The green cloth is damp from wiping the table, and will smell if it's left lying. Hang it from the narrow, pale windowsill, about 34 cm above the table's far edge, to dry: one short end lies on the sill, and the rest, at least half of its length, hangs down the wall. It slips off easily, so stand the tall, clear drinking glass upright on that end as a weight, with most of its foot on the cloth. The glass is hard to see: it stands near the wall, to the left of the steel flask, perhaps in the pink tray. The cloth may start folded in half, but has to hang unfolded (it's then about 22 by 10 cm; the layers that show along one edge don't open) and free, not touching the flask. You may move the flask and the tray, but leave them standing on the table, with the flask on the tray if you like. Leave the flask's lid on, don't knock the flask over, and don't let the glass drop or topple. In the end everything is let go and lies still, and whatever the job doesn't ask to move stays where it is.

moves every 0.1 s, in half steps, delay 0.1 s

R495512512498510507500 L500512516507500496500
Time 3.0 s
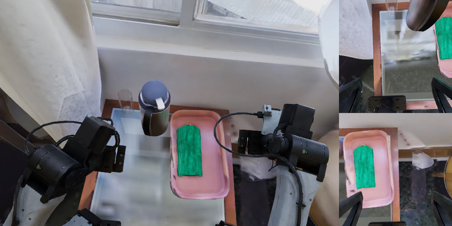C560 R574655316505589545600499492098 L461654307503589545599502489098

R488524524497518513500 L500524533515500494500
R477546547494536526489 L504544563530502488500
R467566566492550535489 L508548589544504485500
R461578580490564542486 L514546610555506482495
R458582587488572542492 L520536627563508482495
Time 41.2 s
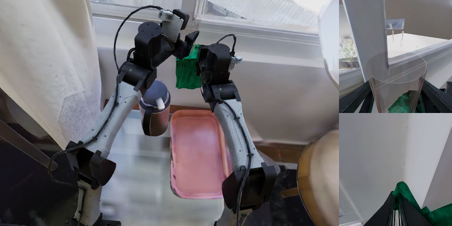C560 R536640398492526596499597474009 L522617395564503576576500436061

R502498500500502500514 L504510509
R502498500500502500510 L504510509
R502500500500502500506 L504510509
R502508500 L504510509
R502508500 L504508509
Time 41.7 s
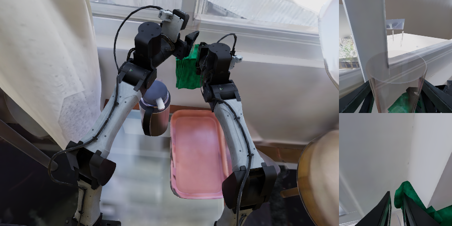C560 R536638398492524597499597475019 L522617395564503576576500436061

R504508499 L504508507
R504502484 L504510507
R505494472 L503508505
R506488457 L501508506
R507486449 L501508504
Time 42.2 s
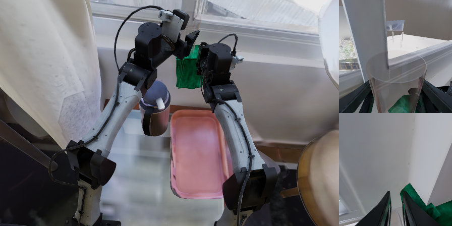C560 R537637397493524597498597476019 L522617395565501576576501435061

R514484434 L501506504498500500514
R522486424494498500500 L500504502498500500509
R529486412491498498505 L500500500498498500513
R530480406491498498505 L496468491507500496506
R528486414491496498505 L496468491507500496505
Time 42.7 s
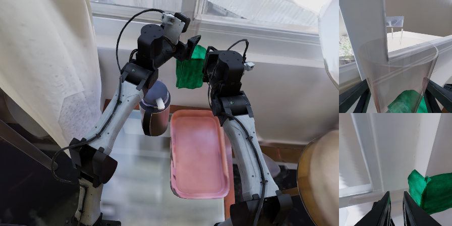C560 R540628382494521597498598478022 L523622397565506576576500435075

R522498426489496499500 L492466494507498496500
R508520459487494497500 L479466476507498496500
R498538484485494498500 L465468461507496496500
R492548502485494498500 L451466444507496496500
R493548504485494498500 L441428430514498490500
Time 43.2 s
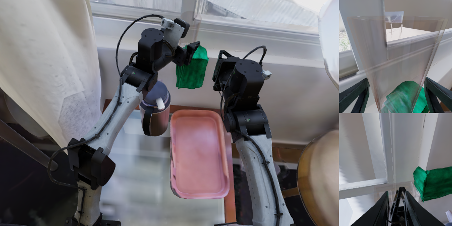C560 R545620370495519598497598480024 L522631396565514575576498435077

R493542506487494497500 L431364408529498484500
R493540506489496497500 L423342394534498481500
R495534505489496497500 L428344395538500480500
R497526505493498498500 L439350400538502480500
R499514504 L462358425536504480500
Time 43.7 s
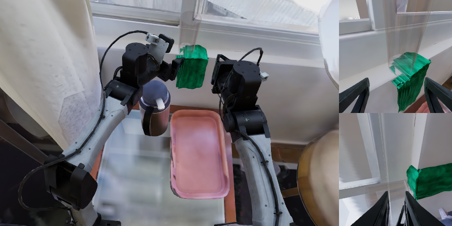C560 R544624370493524597497597476024 L510635384562520576578497437077

R499508504 L480366447535504483500
R501502504 L492372461535504483500
L493380465533504483500
L493380465533504483500
L493380465533504483500
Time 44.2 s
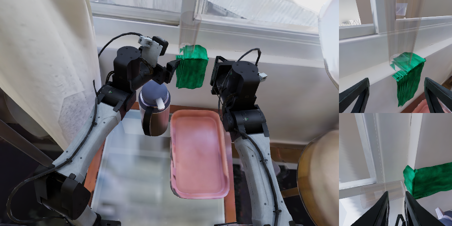C560 R544626371493526596498597474024 L507632381563518576578497437077

L492386467531502484500
L493404473526502487500
L496434484518502491500
L499470496509500496500
L501494504
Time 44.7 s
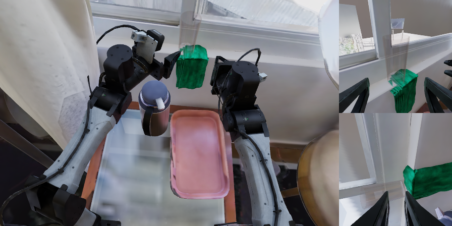C560 R544626371493526596498597474024 L506617376564503576576500435077

L501506506
L501508506
L501508504
L501508504
L501508504
L501508504
L503506503
L503506503
L501506504
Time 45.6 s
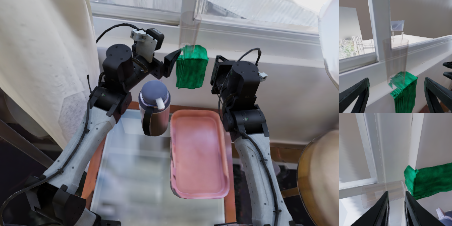C560 R544626371493525597498597475024 L506616376565501576576501435078

L501510504
L503512503
L501510504
L500508502
L500506502
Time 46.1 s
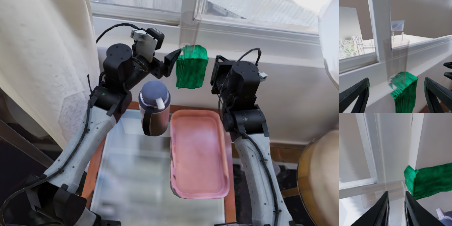C560 R544626371493525597498597475024 L506617377564502576576500436078

hold
hold
hold
hold
hold
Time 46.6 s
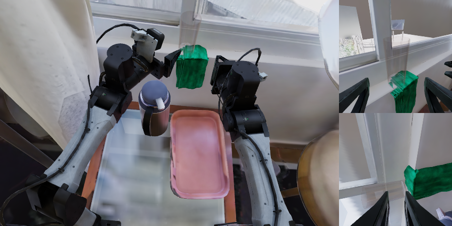C560 R544626371493525597498597475024 L506617377564502577577500436078

hold
hold
hold
hold
hold
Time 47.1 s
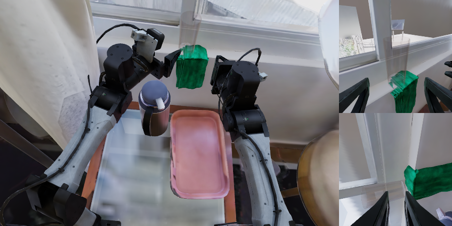C560 R544626371493525597498597475024 L506617377564502577577500436078

hold
hold
hold
hold
hold
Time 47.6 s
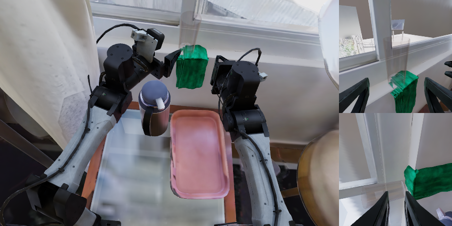C560 R544626371493525597498597475024 L506617377564502577577500436078

done
